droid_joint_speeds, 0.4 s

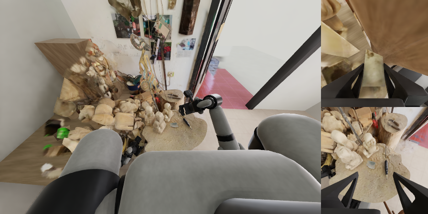R joints 5 19 -7 -140 38 90 19, 487 -120 248, 55 20 -81, 34 -94 0, 89. L joints 23 37 -10 -84 3 0 -23, 371 233 -97, 56 -39 -73, -57 -82 0, 48. Torso joints 630. Base. Camera 63 60 709, 70 -1 -72, -1 -100 0

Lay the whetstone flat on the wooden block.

[0.00, 0.00, 0.00, 0.00, 0.00, 0.00, 0.00, 0.01, 0.16, 0.34, 0.01, -0.54, 0.24, 0.26, 0.10, 0.94, 0.000, 0.000, 0.000, 0.000]
